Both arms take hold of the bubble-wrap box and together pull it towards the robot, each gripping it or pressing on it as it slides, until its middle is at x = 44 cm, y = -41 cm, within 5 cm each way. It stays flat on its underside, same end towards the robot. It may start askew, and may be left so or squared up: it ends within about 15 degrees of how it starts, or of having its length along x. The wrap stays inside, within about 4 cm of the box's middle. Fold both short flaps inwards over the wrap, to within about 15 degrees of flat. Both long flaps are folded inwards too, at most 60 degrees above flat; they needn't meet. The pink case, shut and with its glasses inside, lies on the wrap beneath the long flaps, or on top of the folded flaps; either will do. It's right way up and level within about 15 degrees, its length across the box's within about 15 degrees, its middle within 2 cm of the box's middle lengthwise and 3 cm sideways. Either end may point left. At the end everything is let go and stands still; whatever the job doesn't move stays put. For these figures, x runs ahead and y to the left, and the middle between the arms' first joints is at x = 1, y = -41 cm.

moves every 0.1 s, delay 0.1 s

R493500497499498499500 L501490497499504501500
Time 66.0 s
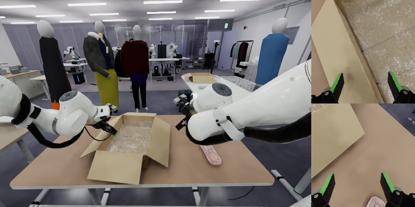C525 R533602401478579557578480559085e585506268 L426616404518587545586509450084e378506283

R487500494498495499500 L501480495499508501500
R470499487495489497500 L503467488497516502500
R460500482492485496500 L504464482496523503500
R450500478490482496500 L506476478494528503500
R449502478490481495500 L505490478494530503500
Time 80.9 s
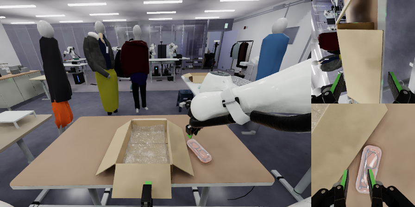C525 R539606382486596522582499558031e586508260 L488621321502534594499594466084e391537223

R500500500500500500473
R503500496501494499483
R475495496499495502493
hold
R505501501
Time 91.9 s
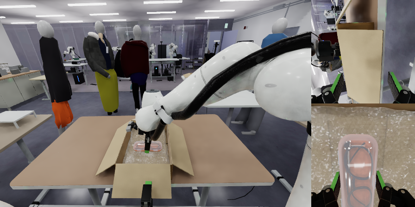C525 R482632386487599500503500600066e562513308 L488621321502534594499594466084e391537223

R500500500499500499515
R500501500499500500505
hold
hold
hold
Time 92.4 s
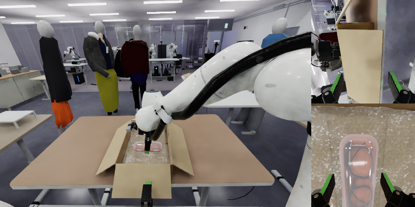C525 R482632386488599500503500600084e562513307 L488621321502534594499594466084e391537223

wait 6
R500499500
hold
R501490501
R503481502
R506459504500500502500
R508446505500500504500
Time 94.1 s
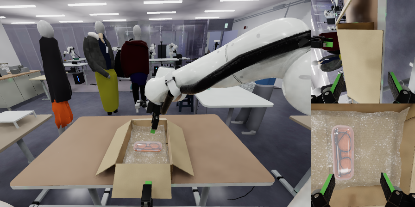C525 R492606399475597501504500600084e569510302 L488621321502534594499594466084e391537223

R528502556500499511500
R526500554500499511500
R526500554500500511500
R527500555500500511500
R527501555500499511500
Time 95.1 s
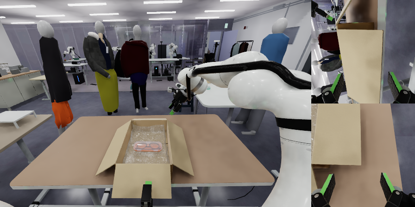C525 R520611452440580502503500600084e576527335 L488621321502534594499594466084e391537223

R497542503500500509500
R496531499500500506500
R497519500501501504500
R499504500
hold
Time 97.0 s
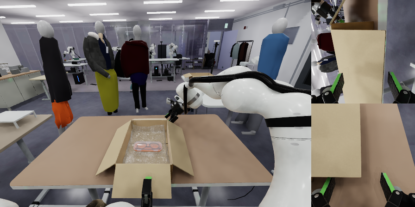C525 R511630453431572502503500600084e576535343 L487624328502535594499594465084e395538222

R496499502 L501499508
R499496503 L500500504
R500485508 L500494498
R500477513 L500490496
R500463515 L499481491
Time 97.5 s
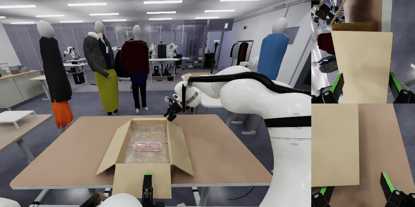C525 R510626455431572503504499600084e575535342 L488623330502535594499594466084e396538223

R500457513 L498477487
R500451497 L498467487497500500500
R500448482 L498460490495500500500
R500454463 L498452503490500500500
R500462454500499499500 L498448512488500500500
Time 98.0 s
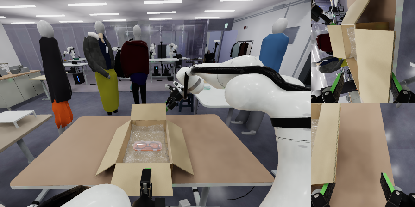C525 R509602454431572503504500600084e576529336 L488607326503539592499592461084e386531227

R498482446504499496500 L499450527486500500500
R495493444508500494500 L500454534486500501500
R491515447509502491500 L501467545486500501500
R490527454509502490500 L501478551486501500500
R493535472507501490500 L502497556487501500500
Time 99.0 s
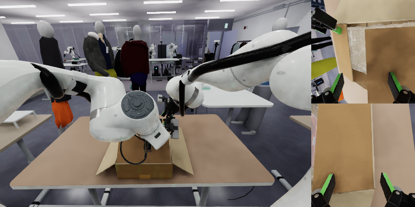C525 R505609420447583517503482598084e573510306 L488595369502577564498564423084e391509267

L503526509496500500500
L502517506498500500500
L502505503
L501502500
L501499500
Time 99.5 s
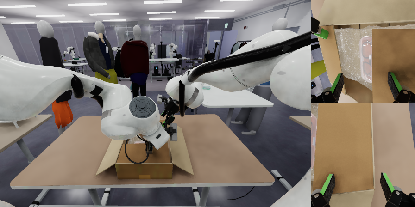C525 R505609420448583517503482598084e573510306 L488606374501581558498558419084e395508280

L501499499
hold
hold
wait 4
R502495499497502501500 L495495502497497497500
R505490498494504502500 L490489503494495494500
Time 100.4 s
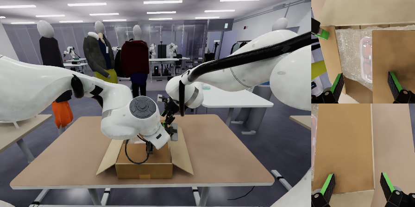C525 R505609420447583516504483598084e573510305 L488605374502581558499558419084e394508279

R511481495489510504500 L478482506488490489500
R516477492484514505500 L470480507483485485500
R519486489482516506500 L465489509480484482500
R520497490481517506500 L465501509481484482500
R520507490481517506500 L466510507481484482500
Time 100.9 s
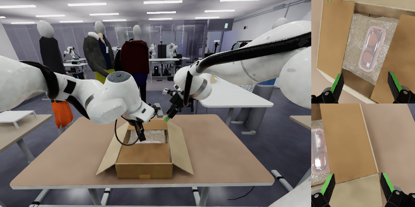C525 R511601417442581508526509596084e576509302 L475598379511592538532533411084e387507274

R519505490481517506500 L466508509482484482500
R519503490481517507500 L466505509481484481500
R519504489482517507500 L466506509481484482500
R519504489482517506500 L467506508481484482500
R520504489481517506500 L468505509482484482500
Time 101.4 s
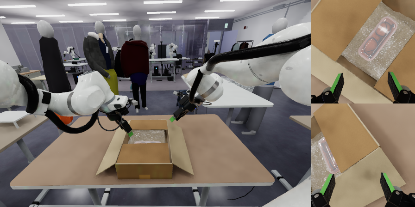C525 R521604412434575500551545573084e579509302 L456602384533593513564488424084e381506277

R519503489481517507500 L468506511482484481500
R520504490481517507500 L467506512482483481500
R519506490481517506500 L467506512482484481500
R518507490481517506500 L467505512482484481500
R514519491482516506500 L472514511482484481500
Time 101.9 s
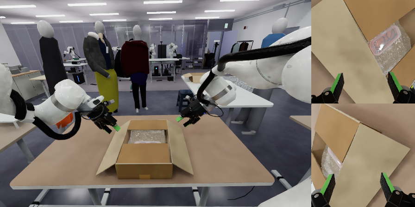C525 R531606407424565498561572534084e581509303 L438605390561580499572444459084e378506285

R511530492483516506500 L476524511483484481500
R504537496487512505500 L489536507486486484500
R501536500491509503500 L497541505488488487500
R499523501495505502500 L503531502493493492500
R499515500497503501500 L502519503497496495500
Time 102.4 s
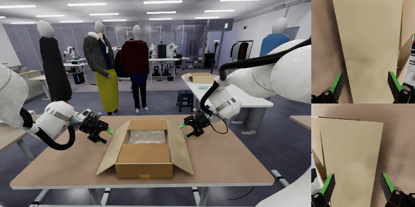C525 R535621404418558500558582501084e583510309 L429621393580560498560420496084e379507300

R499505500 L501504502
R500503500
hold
hold
hold
R493505501 L507503502
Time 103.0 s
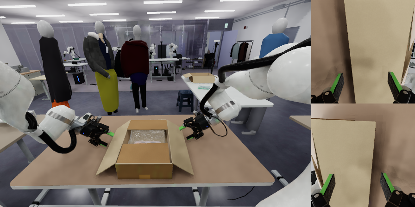C525 R534623404418557501557582499084e583511311 L430623394582558499558418499084e380508305

R486508501 L514507502
R481507501 L520507501
R482503502 L519504501
R488499501 L513500501
R492500500 L508500501
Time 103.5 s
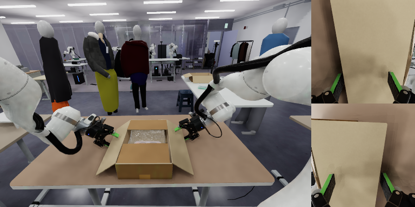C525 R527625405418557501557582499084e581512312 L437625394582557499557418499084e381509306

R497500500 L503500501
R500499500 L501499501
R505491500 L496492501
R509483500 L491484501
R513473499 L487473500
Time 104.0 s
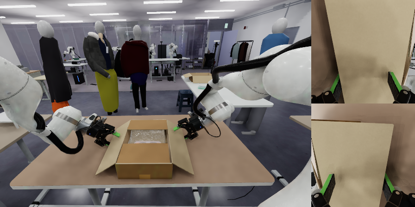C525 R527624405418557501557582499084e581512311 L437624394582557499557418499084e381509305

R512469498 L487469498
R508461498 L492461498
R504454498 L496453498
R492447498 L507445498
R485447498 L514446498
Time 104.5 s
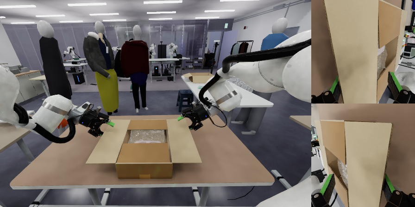C525 R531604405418557502557582499084e582508301 L433604395582557500557418499084e377506293

R472451498 L529451498
R466455499 L537454499
R456468499 L548467500
R449478501 L553477501
R443496501 L559496501
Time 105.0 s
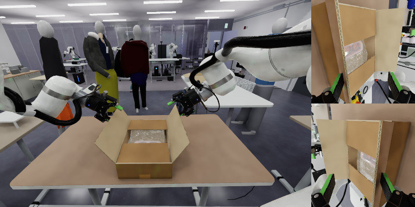C525 R513581405418557501557582499084e580506293 L450581394582557499557418499084e376506283

R441507502 L559507501
R451523502 L550521502
R460529502 L542527502
R478524502 L524524502
R488516502 L514517502
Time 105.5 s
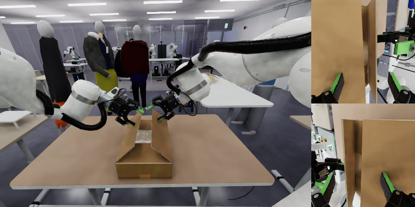C525 R488589405418558501558582499084e575508299 L476588393582557499557418499084e382506291

R497505501 L504505501
L502501501
hold
hold
hold
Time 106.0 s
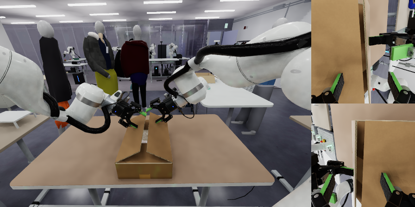C525 R486592406418557501557582499084e574508301 L478591394582557499557418499084e383507293

hold
R509494500500500497500 L492494500500500502500
R518488500500500495500 L483488500500500505500
R537473499499500490500 L462474500500500510500
R549465498499500487500 L450465498499501513500
R550465498499500487500 L448465498499501513500
R543471497499500489500 L456471498499501511500
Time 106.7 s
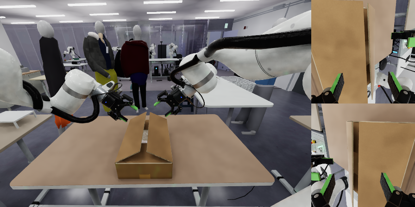C525 R501580406427568502568573499084e577507293 L463580394573568500568427498084e379506285

R528484499499500492500 L472484499500500508500
R519489500499500494500 L482489499500500505500
R507496499 L492496499
R503500500 L496499499
hold
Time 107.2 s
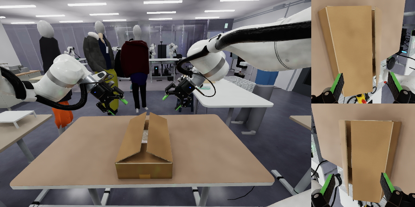C525 R512573405435576501576565498084e578506289 L452573395566575500575434498084e377506280

hold
hold
hold
hold
hold
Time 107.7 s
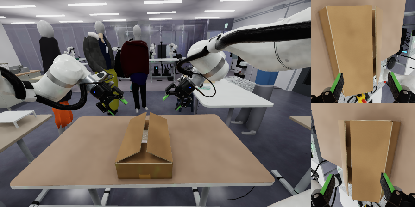C525 R512573405435576501576565498084e578506289 L452573394566575499575434498084e377506280

hold
hold
hold
hold
hold
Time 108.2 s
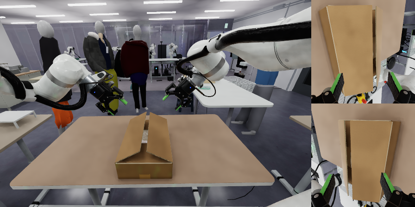C525 R512573405435576501576565498084e578506289 L452573394566575499575434498084e376506280

hold
hold
hold
hold
hold
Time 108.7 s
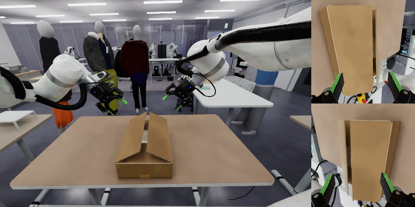C525 R512573405435576501576565498084e578506289 L452573394566575499575434498084e376506280

done
